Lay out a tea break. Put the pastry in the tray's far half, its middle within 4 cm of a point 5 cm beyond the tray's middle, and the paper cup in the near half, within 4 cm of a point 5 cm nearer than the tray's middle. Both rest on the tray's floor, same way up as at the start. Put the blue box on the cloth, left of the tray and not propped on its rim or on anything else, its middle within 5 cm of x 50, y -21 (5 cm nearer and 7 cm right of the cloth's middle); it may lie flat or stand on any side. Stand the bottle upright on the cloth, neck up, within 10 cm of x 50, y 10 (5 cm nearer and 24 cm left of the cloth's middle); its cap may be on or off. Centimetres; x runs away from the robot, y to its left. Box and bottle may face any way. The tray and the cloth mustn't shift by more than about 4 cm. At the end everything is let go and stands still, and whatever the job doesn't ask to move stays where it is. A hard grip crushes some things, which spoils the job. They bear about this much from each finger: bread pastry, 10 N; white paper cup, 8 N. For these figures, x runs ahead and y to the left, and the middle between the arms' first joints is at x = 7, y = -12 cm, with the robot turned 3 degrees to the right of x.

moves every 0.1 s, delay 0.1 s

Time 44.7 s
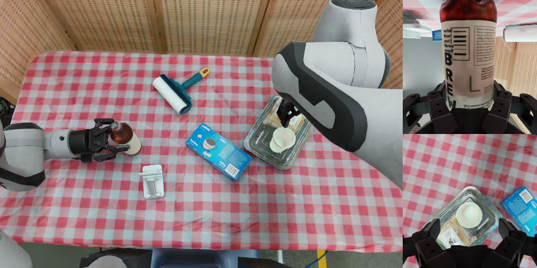C569 R570663320505597476403499478085e558552226 L446689322599500512488500599060e407579275

L500499499500500500525
L500502499500500501519
L499505499499499502510
L499505499
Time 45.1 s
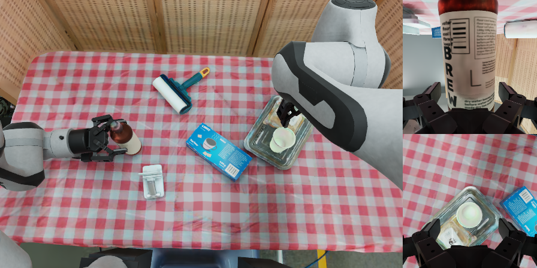C569 R570663320505597476403499478085e558552226 L446687322599498511489500599085e407579275

L489503497
L479501496
L460497493
L445493490
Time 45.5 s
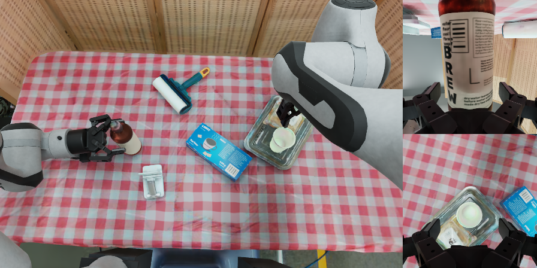C569 R570663320505597476403499478085e558552226 L443687322599498513487499599085e405579274

L434488487
L429484487498502502500
L437481488498503502500
L446480489498503502500
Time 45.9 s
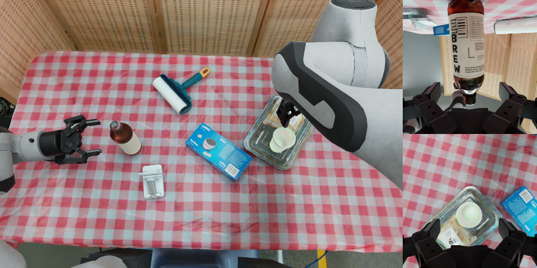C569 R570663321505597476403499478085e558552226 L425682320599498515485498599085e400579271

L461483491498504502500
L472486493498504501500
L485493494497504501500
L493499495497504501500
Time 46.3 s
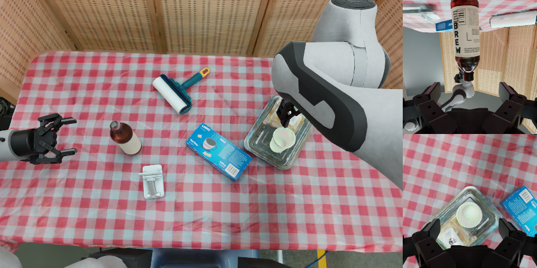C569 R570663321505597476403499478085e558552226 L412675319599498515485498599085e396578268

L497503495497503501500
L499505495497503501500
L499505495497503501500
L499505495497503501500
